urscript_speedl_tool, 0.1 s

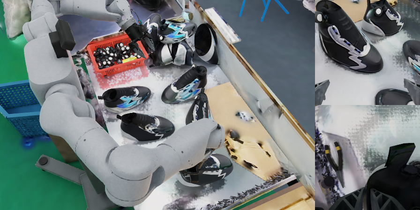R 107 979 395, -17 98 -9, -4 8 100, 5. L -45 952 1008, 58 66 -47, -48 -18 -86, 83. Camera 1146, 0 81 59, 100 0 0

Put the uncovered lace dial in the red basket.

speedl(in_tool([0.000, 0.000, 0.000, 0.00, 0.00, 0.00]), a=5) # right
rq_move(255) # right
speedl(in_tool([0.011, 0.128, 0.385, -0.33, 0.06, -0.19]), a=5) # left
rq_move(0) # left
